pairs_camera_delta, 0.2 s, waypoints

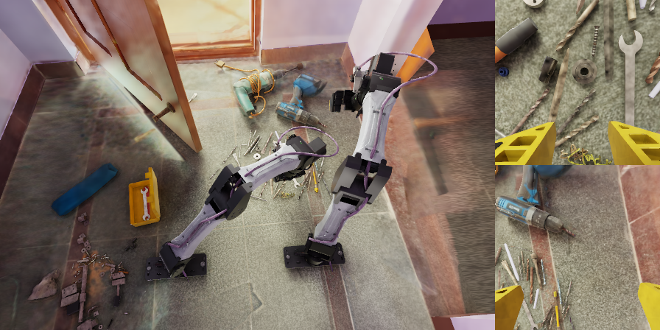R 342 -192 893, 3 -2 100, 100 6 -3, 94. L 130 34 1001, -15 24 96, 95 -24 20, 41. Camera 964, -1 -47 -88

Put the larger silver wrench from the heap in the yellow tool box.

R: position x=+0 y=-1 z=+0 rotation rx=+0.1 ry=+0.3 rz=-0.1 grip=+1 | L: position x=+18 y=-7 z=+13 rotation rx=+4.6 ry=-1.2 rz=-0.8
